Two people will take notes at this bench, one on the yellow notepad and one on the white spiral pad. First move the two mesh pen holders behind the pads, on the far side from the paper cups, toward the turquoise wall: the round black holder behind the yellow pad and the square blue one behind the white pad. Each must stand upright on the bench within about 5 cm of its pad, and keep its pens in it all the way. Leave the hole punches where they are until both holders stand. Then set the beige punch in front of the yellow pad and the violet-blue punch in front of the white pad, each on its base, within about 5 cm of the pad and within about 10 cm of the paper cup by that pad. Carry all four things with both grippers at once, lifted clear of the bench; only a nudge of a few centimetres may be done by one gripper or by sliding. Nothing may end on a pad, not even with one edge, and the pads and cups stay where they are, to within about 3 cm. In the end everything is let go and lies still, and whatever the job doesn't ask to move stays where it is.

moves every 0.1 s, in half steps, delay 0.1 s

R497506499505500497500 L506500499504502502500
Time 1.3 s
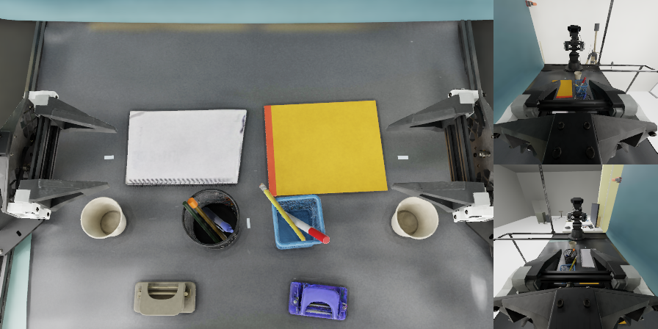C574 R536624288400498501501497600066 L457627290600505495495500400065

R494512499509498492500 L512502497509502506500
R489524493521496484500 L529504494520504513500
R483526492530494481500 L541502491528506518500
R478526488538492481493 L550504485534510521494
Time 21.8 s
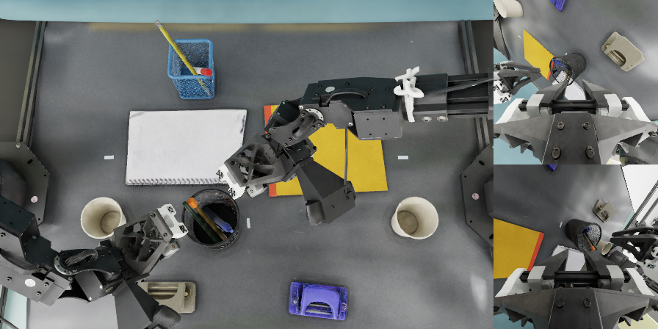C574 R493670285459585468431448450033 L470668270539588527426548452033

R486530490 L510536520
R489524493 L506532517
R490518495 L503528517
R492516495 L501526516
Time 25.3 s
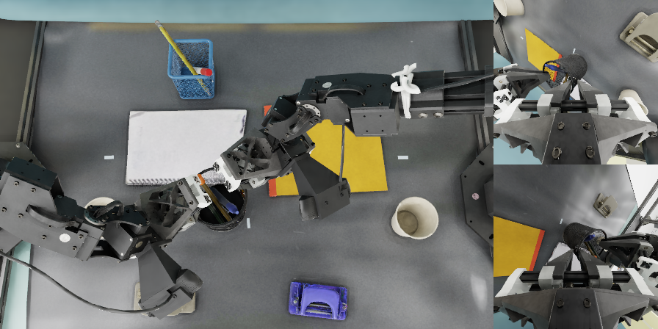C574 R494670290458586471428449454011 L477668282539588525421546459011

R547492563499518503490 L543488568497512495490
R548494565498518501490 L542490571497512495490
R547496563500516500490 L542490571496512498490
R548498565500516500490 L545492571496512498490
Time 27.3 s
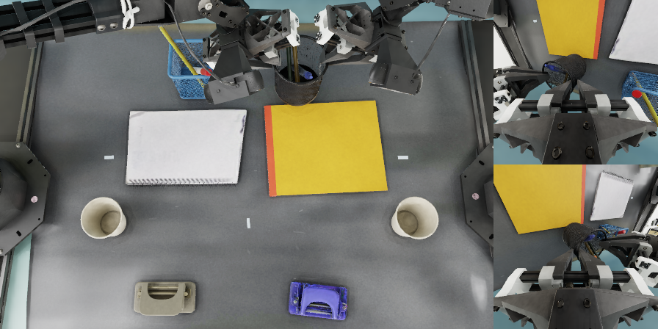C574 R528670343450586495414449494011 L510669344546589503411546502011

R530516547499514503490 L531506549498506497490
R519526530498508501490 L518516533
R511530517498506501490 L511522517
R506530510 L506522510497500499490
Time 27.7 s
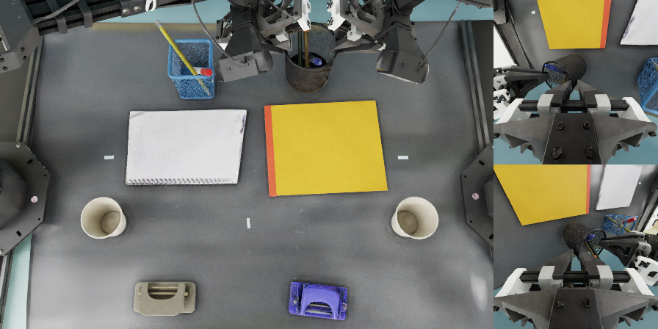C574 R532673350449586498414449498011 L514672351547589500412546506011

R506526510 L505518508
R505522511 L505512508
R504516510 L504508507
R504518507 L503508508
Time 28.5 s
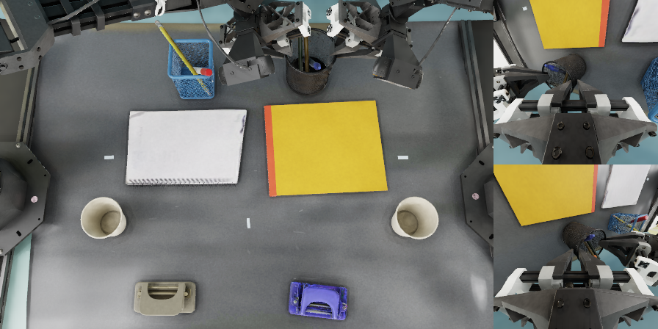C574 R533678351448586499414448499011 L515678353546589500411546506010

R503510501497504499523 L502500499498500497525
R504510500497504499523 L502500499498500497525
R504510500496502498518 L503498501498500497518
R507512496 L502494499
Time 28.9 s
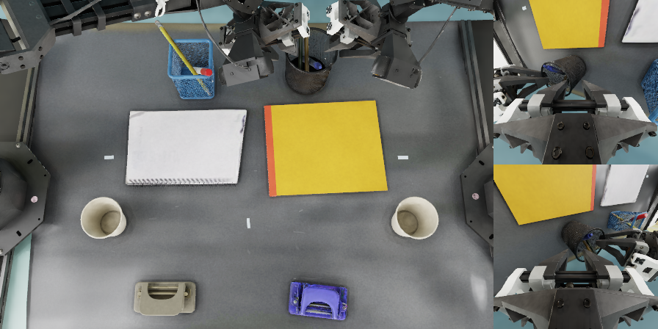C574 R533678352447585500415447499032 L515679353546589499412546506032

R505508497 L503492501
R503504498 L501492502
L503492501
L501492502
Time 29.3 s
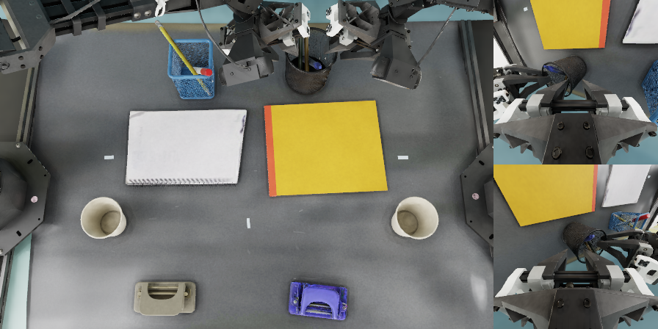C574 R533679351448586499414448500033 L515679353547588499412547506033

L499494503
L501494502
L502494499
L501494502
L502496499
L502496499
L501492502
L501494502
L500496500
L502494499
L502494499
hold
L503494501
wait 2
R504492500 L496488500
R509484499 L490482499
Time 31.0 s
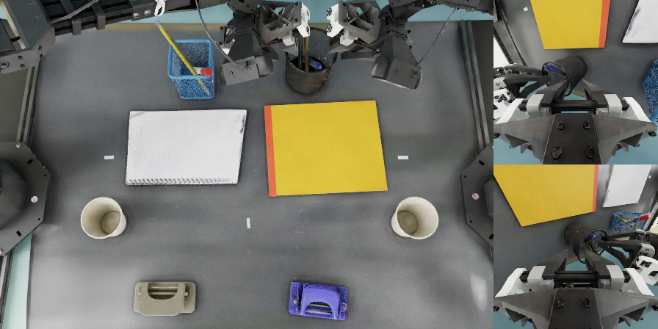C574 R533680351449586498414449500033 L515679353547588499412547506033

R522462501 L477462500
R530436502 L466452502
R528430492501506502500 L454450494497494502500
R517430482499508503500 L446454482495490503500
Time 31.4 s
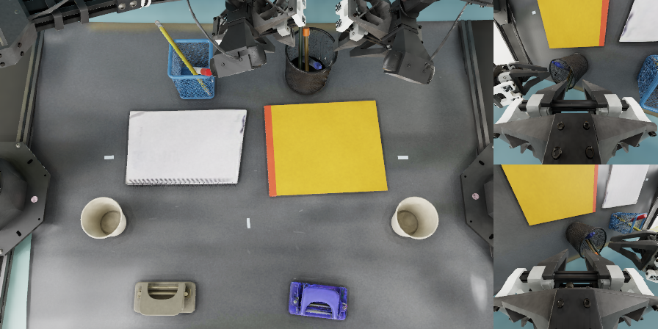C574 R537674350449586497414449502033 L512670353548587499413548506033

R490446461497514502500 L446472459489484502500
R470464441493518500500 L447490441484480501500
R460476433494516499500 L453500437484482501500
R456484431493518500500 L459508427481482500500
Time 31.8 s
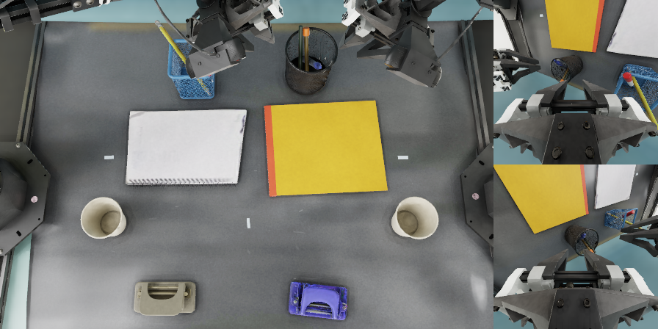C574 R536667344450586499414450515033 L502662347550587499413549493033

R455488432493520500500 L457514421481480500500
R452490431493520500500 L455518417479478501500
R453494428493520500500 L455524417479478501500
R453498428493520500500 L454528420479478501500
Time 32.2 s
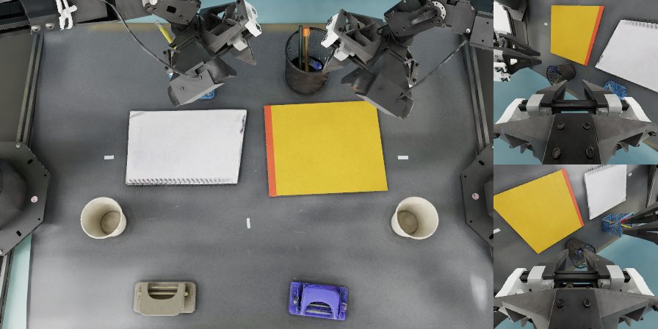C574 R529666332451587500417454532033 L495661335552585497417550476033

R451498429493520500500 L454532423481478503500
R451498429491520501532 L454532423481478503532
R449502430491520501532 L454534420481478503532
R446500432494520501519 L453534421482478502519
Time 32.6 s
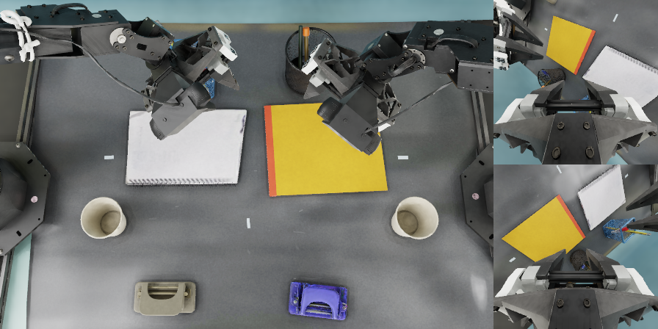C574 R522668320453588501423459549054 L488662323554584496423548458054

R441496433494520501500 L453534421481480503500
R440494431492520503500 L453534421481480503500
R440494431492518503500 L452536424481480503500
R441496428492520503500 L449538423482480504500
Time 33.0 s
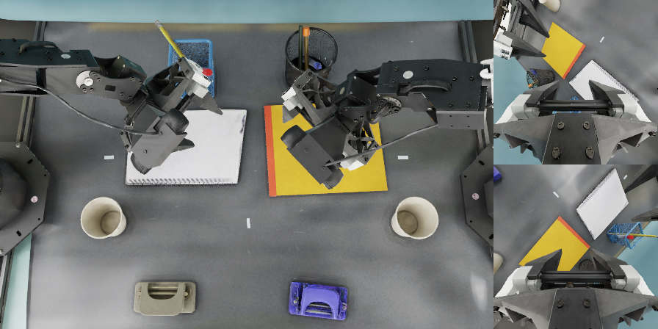C574 R515670308456590503431464563064 L480663310558582494432544441064

R439494430490520504500 L450538425482478504500
R441494428490520504500 L450538425484480505500
R441492428490520504500 L449538426484482505500
R440494427490520504500 L449538426484482505500
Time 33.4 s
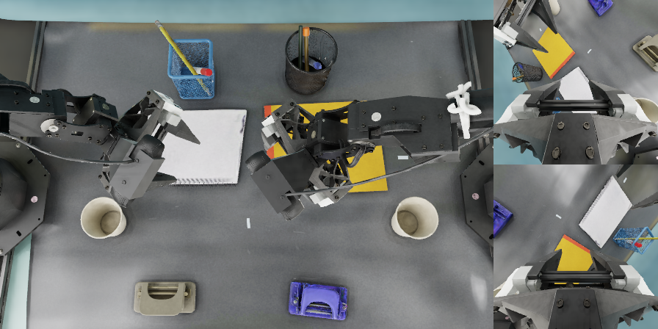C574 R507672296458591503442470576064 L473664298560580494444537426064

R442492426490520504500 L450540428486482504500
R442492423489520502500 L450540428487484506500
R441492424490520504500 L448538429489486505500
R441490424490520504500 L449536430492486505500
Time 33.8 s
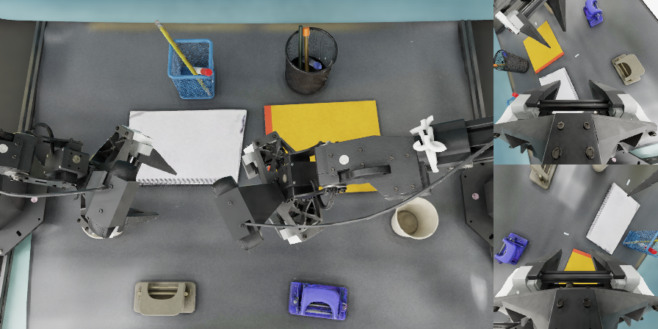C574 R499674284460592503455478587064 L465666285563578493458526413064

R439492422490520504500 L451540429493488504500
R442494423489520505500 L452544431493490504500
R442496423489518505500 L451544434496490505500
R443500425490518506500 L451552436498490504500
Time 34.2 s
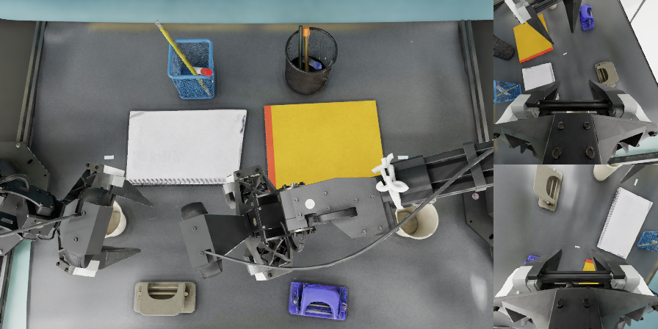C574 R491677272463593503470485594064 L457668272565576492473514405064

R444508426490520506500 L452558438499490506500
R443510425490518506500 L453564440499490506500
R458500444494510506500 L465556463506496506500
R459496450494510506500 L468552468508498505500
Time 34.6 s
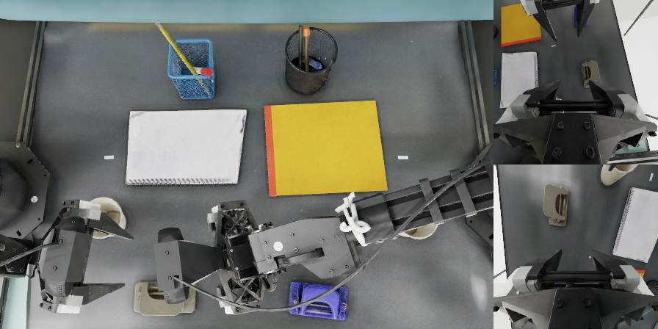C574 R484682261464593503483491598064 L451672261567574492484503401064

R461496453493510507500 L469554472506494506500
R461496453493510507500 L468554471506494506500
R465492456494508509500 L470548474508496505500
R469486458495504508500 L476542484509498504500
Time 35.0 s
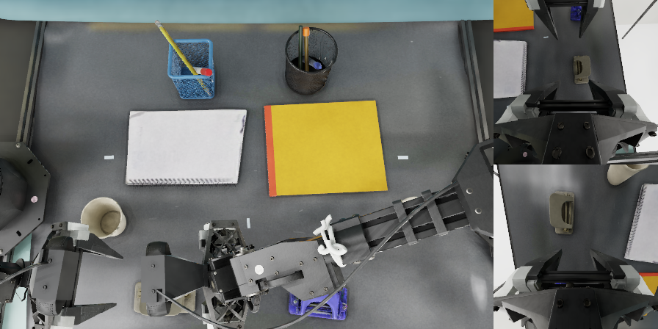C574 R479687255465594503492494600064 L446677254567574492492497400064

R473484465497502507500 L482538486509500504500
R475480471495502508500 L485534491509500504500
R477478472496502509500 L487532491509500504500
R477478474496502509500 L489528490508500502500
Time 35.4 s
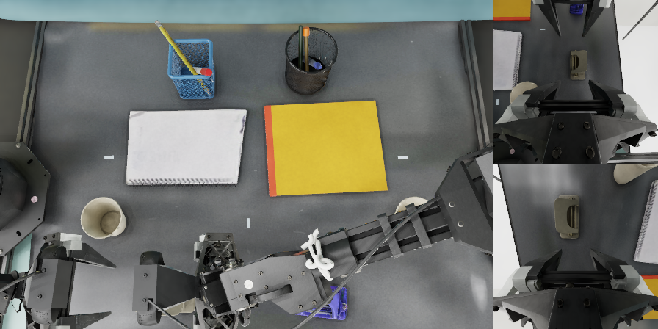C574 R477689251466594502497496600064 L444680251567574494496495400064

R477478472498500508500 L489528490510502501500
R477478472498500508500 L487528491510502501500
R481476477498498508500 L491526496511502503500
R482472483498498508500 L496524500511504503500
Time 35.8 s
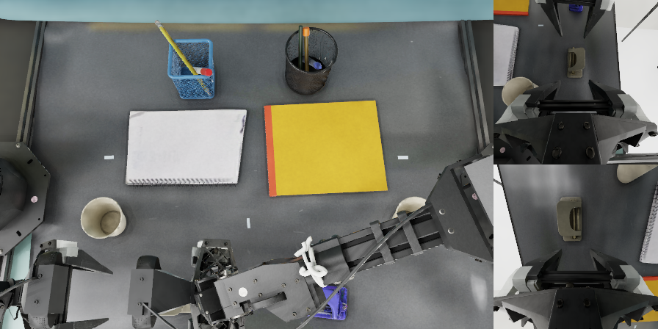C574 R476690249467594502499497600064 L442681249567574494498493400064

R484470486499498510500 L496522505511504503500
R486468485499496510500 L496522505513504501500
R486468485499496510500 L496522505514506503500
R485470488498496508500 L495524508514506503500
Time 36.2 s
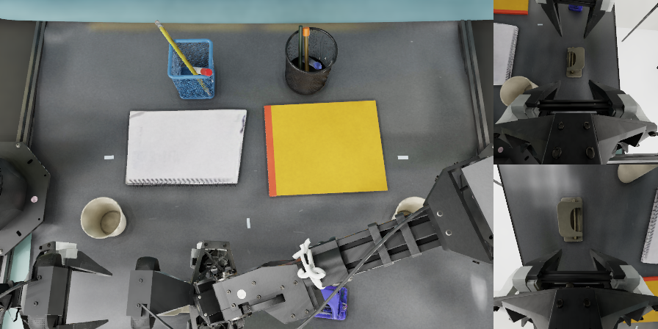C574 R475691249467594503500497600064 L442682249567574494498494400064

R487472487498496508500 L498516504508504502500
R490476492499498506500 L498510504
R494482494 L498506501
R496484498 L498504501
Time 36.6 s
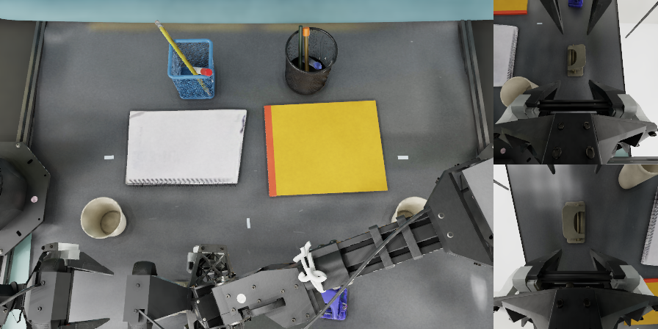C574 R474689247464593502499498600064 L442684249566575496497498400064

R498488501
R499488503
R499492503
R499496503
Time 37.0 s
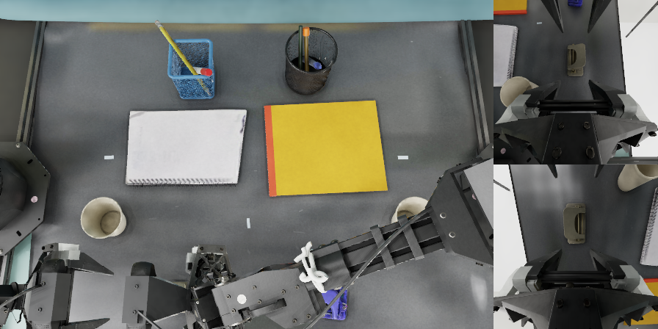C574 R474688247464593501499498600064 L442684249566575496496498400064

hold
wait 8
R496512500 L508514502
R490524499 L520526502
R483538503 L532534501
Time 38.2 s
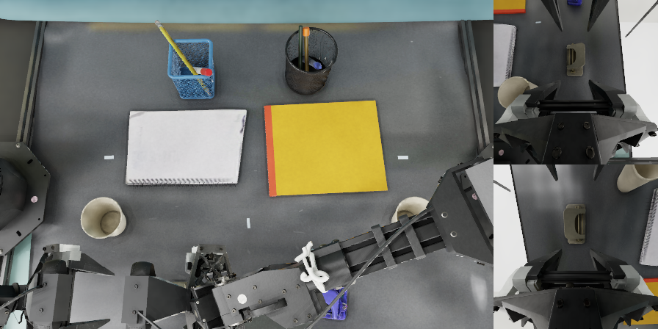C574 R473687247463593501499498600064 L442685249566575496496498400064

R485552502 L535536504
R488560503 L533530500
R490556504 L530522495
R492550505 L526514493
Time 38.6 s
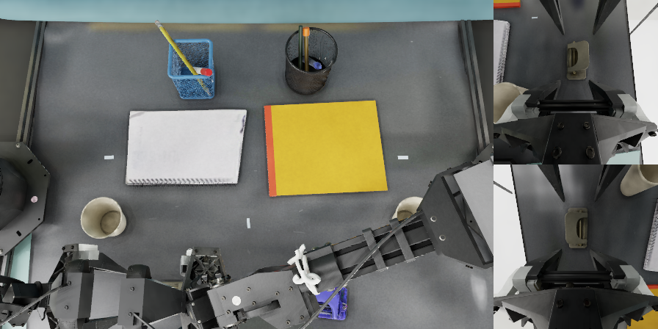C574 R471690246462592501498499600064 L447692250565576497496499400064

R494546509 L525510494
R494542506 L521510496
R494540509502500499500 L521506496
R495542508 L521506496
